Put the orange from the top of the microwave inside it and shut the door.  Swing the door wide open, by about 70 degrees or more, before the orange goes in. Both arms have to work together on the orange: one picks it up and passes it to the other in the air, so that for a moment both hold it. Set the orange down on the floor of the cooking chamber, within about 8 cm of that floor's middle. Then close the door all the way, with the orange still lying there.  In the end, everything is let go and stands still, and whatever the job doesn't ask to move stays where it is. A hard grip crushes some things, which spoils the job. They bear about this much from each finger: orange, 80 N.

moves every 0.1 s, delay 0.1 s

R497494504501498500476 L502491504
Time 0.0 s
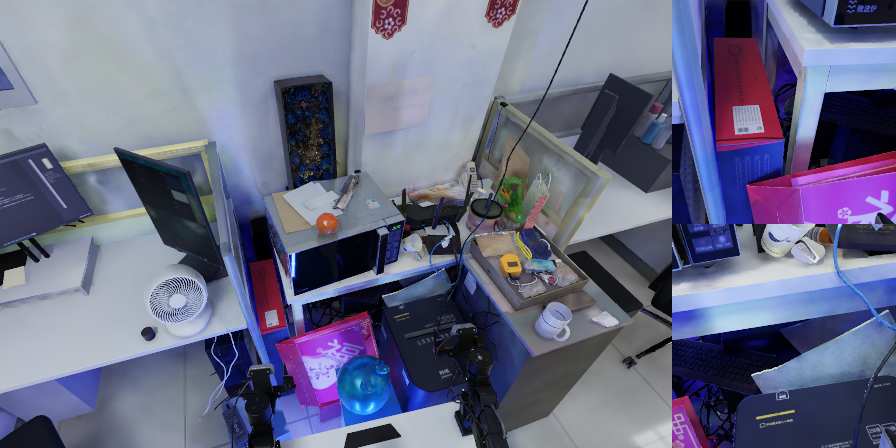C544 R589775405479519596598511519088 L445779372492524597599492510088

R494488509502495499476 L504483508501502501500
R490475515505492499486 L507459517504503502500
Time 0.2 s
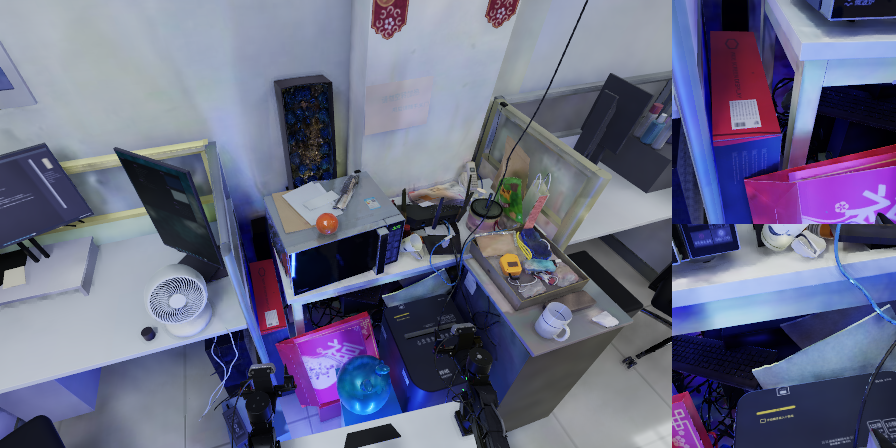C544 R588776406478521595597511520072 L446778373494527596599492509088

R487465519508490499500 L510444524505504502500
R486462521509489499500 L512433529506504502500
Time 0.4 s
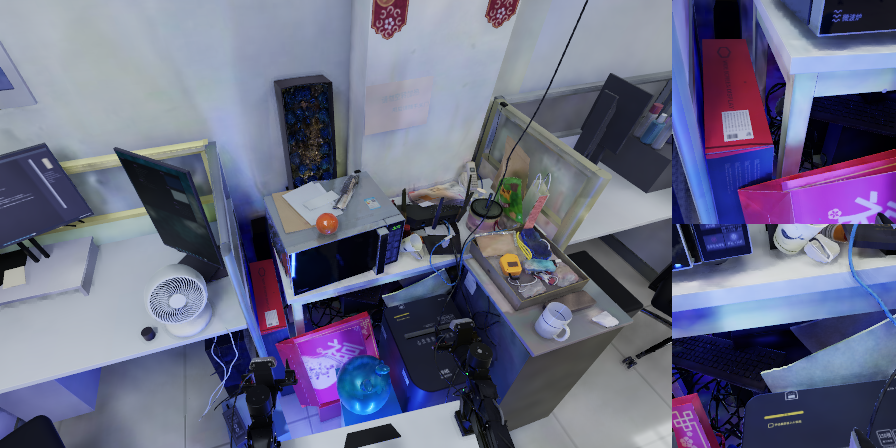C544 R587772409473520594596511525064 L447771376496526596600493506088

R486462521509488499500 L512433530506504502500
R485463520508488499500 L513434530505504503500
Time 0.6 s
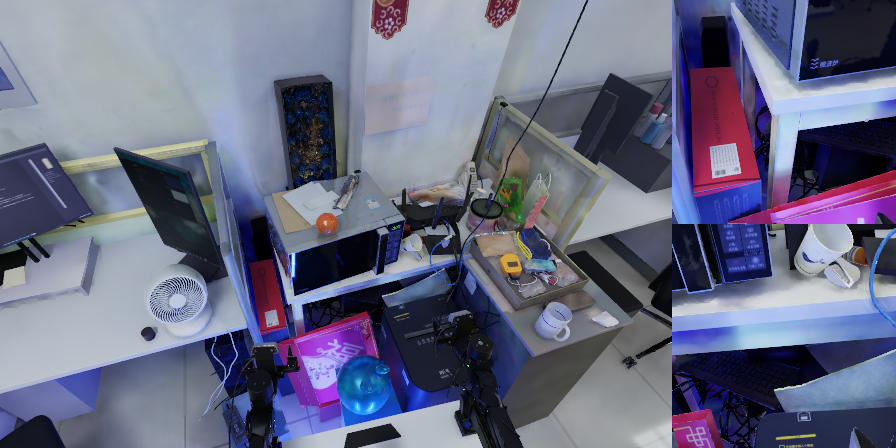C544 R584767413467517593594510532064 L450759382499523597600493502088

R485464520508488499500 L513435529505504503500
R486466520507489499500 L513436529504504503500
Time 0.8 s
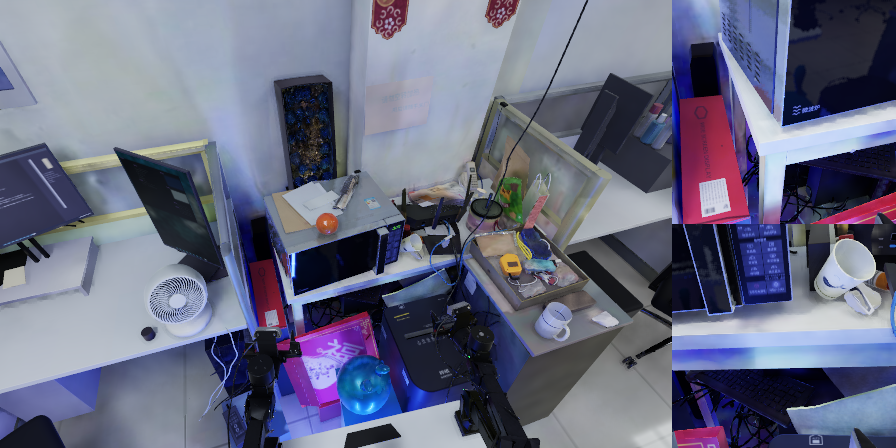C544 R581761417460515590592508539064 L453746388502520598600495499088

R486467519507489500500 L514439528503505503500
R486466519507489500500 L516442532503505503500
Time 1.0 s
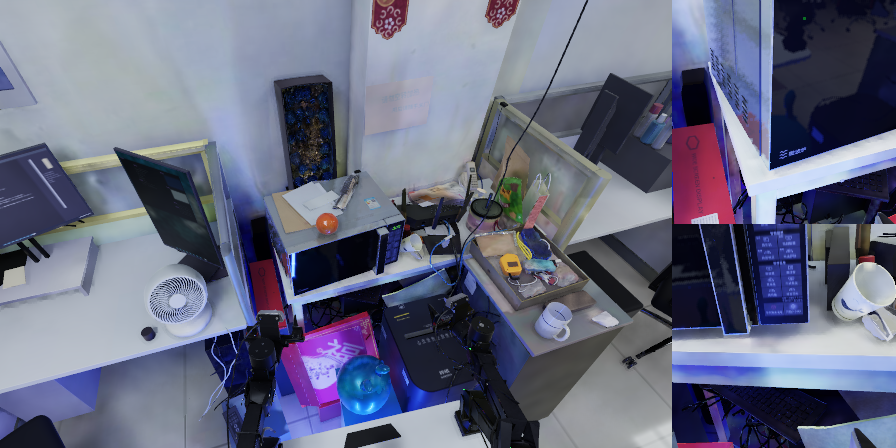C544 R579756421454512588589507546064 L455734394505518598600496496088

R486467519507489500500 L518446536503505502500
R486467519507489500500 L522454543502505502500
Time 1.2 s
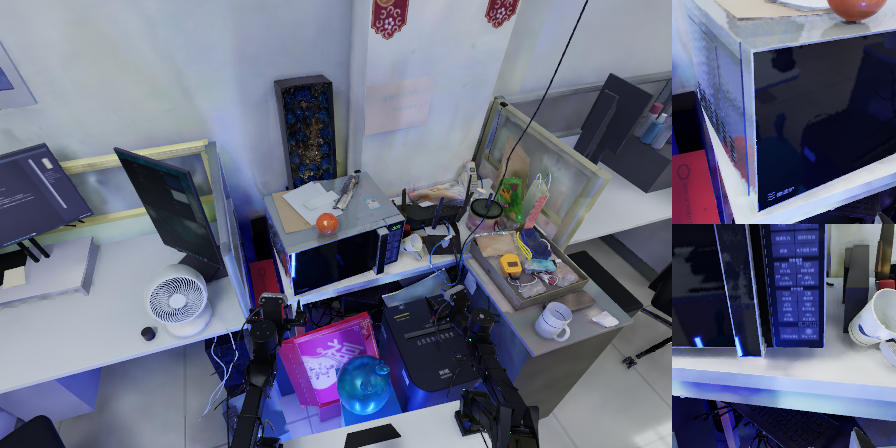C544 R576751425448509585585506552064 L458723401509516598600498492088

R486468519507489500500 L524459547502505502500
R486469518506489500500 L527472553502505502500
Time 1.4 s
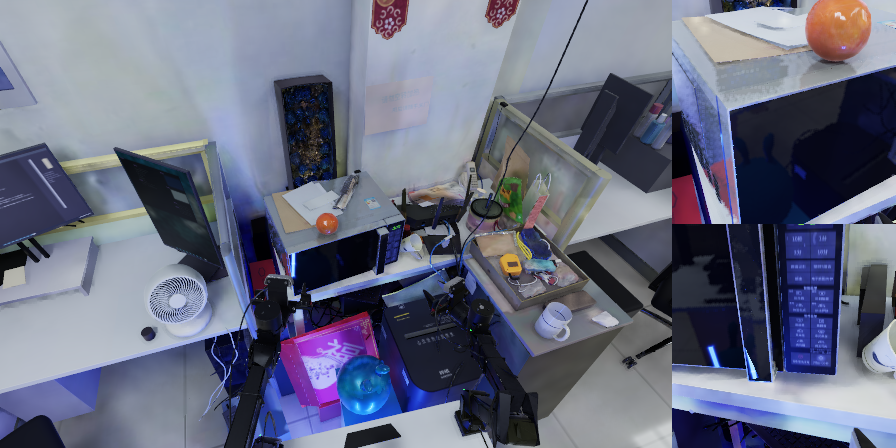C544 R574746429442507581582505558064 L463714410512515598599498488088

R487470517506490500500 L528482557502504501500
R489476512505492500500 L528492558501504501500
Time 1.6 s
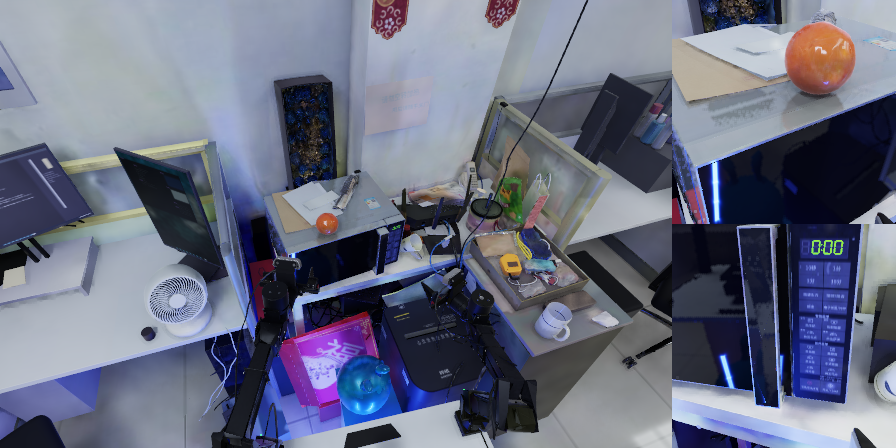C544 R572740433437504578578503563064 L468710421516515598599499484088

R491482508504493500500 L528495556502503500500
R495489504502496500500 L524496548502502500500
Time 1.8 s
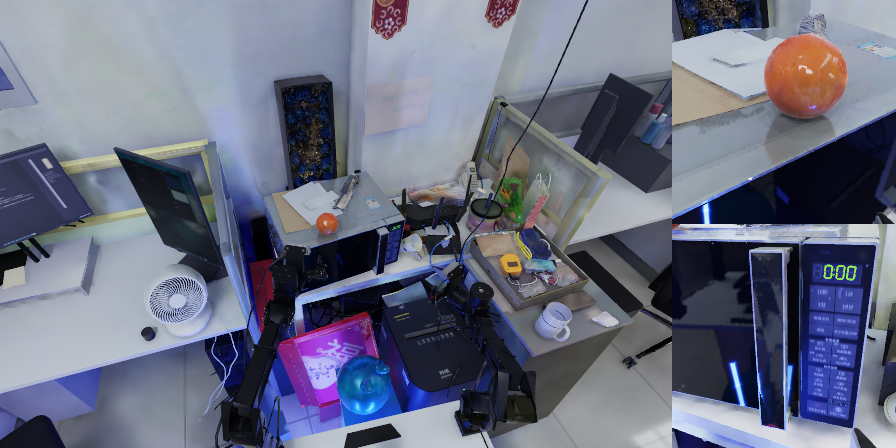C544 R570737435433502574574502567064 L474710433518516597598499481088

R498493501 L520496540502502500500
R499496500 L513493528
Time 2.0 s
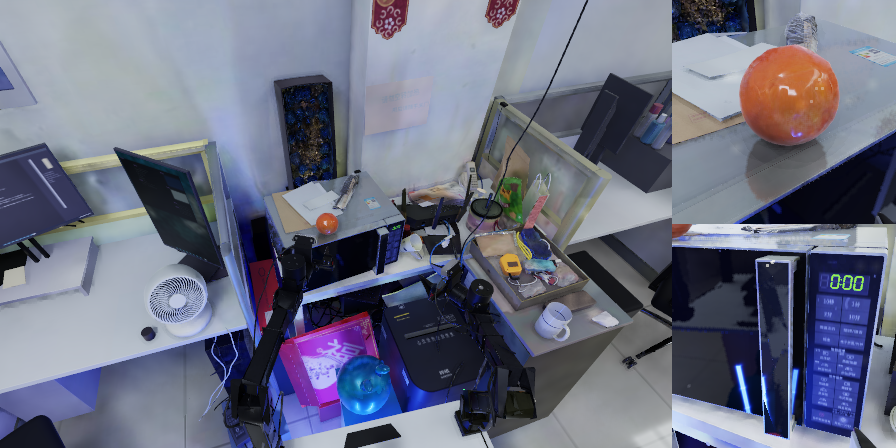C544 R569736436432502573573501568064 L478711442520516597598499480088

R499497500 L510495519
R499497500 L505495508
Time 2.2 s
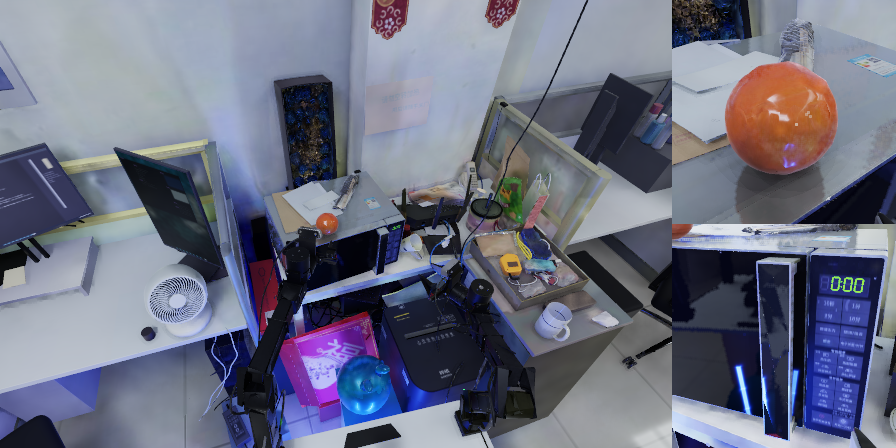C544 R569735436432502573573501568064 L481711447521515597598499479088

R500497500 L501495502
R500498499 L499494499
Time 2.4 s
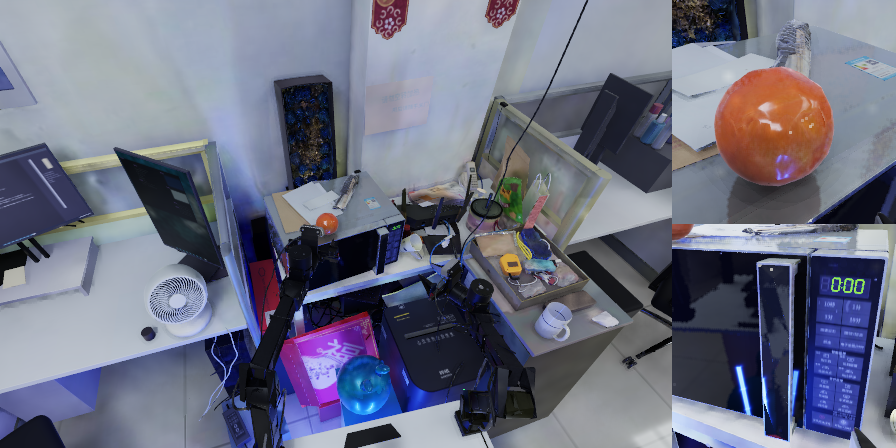C544 R569735436431501573573501569064 L482711449521515596598499479088

L499495499
L499496499
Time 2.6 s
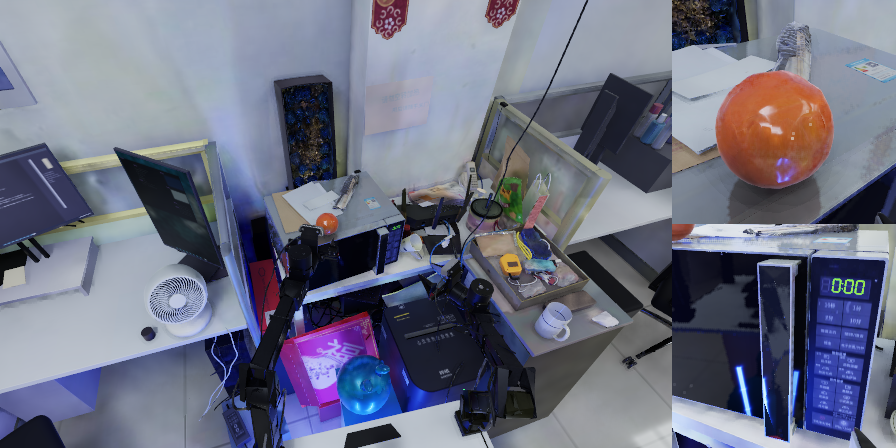C544 R569735436431501573573501569064 L482711449521515597598499479088

L499496499
L500496499
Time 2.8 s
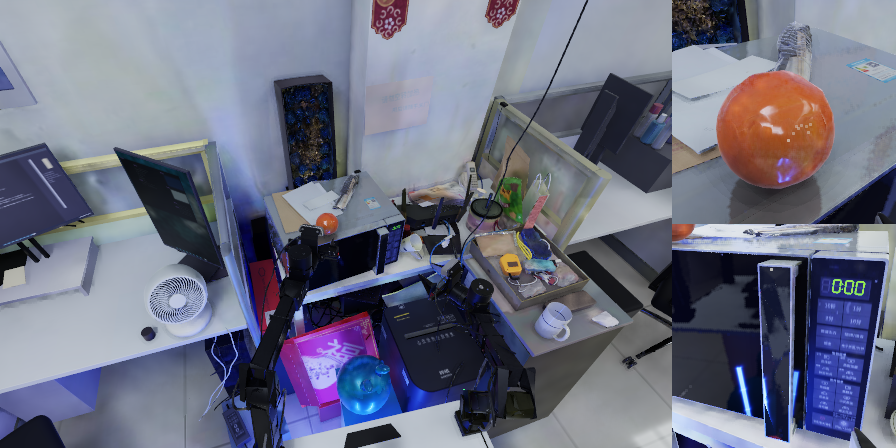C544 R569735436431501573573501569064 L482711449521515597598500479088

L500497499
L500498499
